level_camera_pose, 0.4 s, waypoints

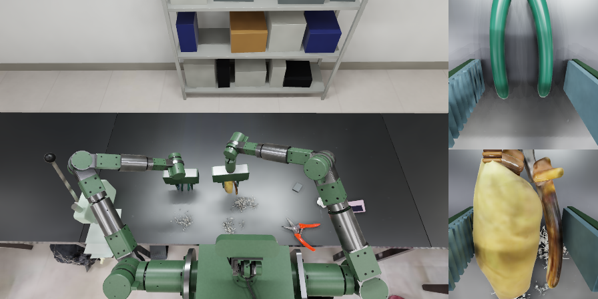R 5 1118 500, 0 100 1, 100 0 8, 58. L -217 1185 518, 0 100 -1, 100 0 1, 60. Camera 1206, -2 85 52, 100 2 0
R501779375500600501600500508058 L446796380500600499600500501060

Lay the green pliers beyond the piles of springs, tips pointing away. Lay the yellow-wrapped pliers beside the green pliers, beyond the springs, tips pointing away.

R491783386499600501600501505017 L438778378500600500600500501076
